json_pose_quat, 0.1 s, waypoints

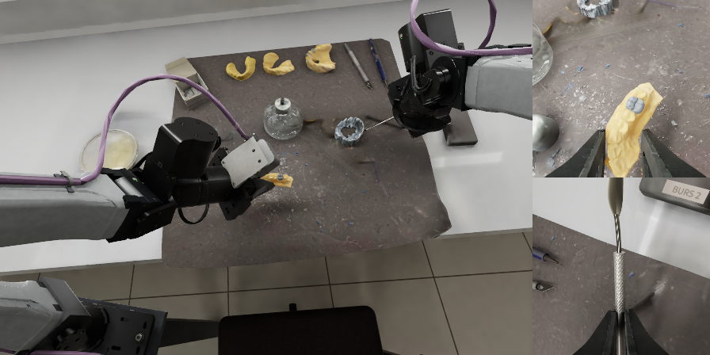R 459 -184 55, 48 -9 -87, -78 -51 -37, 5. L 275 70 63, 44 -63 -64, -82 -57 0, 23. Camera 53 -2 566, 41 12 -90, 15 -99 -7
{"right": {"position": [0.459, -0.184, 0.055], "rotation": [0.085, -0.835, 0.489, -0.239], "gripper": 0.005}, "left": {"position": [0.275, 0.070, 0.063], "rotation": [0.195, 0.803, -0.421, 0.375], "gripper": 0.023}}

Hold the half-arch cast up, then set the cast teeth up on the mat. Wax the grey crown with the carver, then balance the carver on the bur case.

{"right": {"position": [0.458, -0.183, 0.037], "rotation": [0.058, -0.837, 0.492, -0.232], "gripper": 0.000}, "left": {"position": [0.276, 0.069, 0.064], "rotation": [0.194, 0.803, -0.420, 0.375], "gripper": 0.001}}
